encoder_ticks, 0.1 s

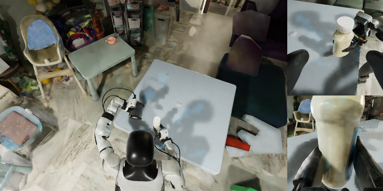R joints -1 -19 7 -19 17 2 16, 295 -84 92, 87 50 -2, 50 -87 -1, 36. L joints -87 45 -49 38 -47 12 -81, 329 11 208, -15 -89 -43, -99 16 1, 77. Camera -125 -22 1077, 56 3 -83, 4 -100 -1
2035,1830,2127,1832,2238,2072,2230,36,1056,2556,1488,2478,1510,2189,1123,77

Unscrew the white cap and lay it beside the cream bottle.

1945,1819,2144,1898,2260,2083,2291,0,1057,2558,1483,2474,1505,2188,1125,77
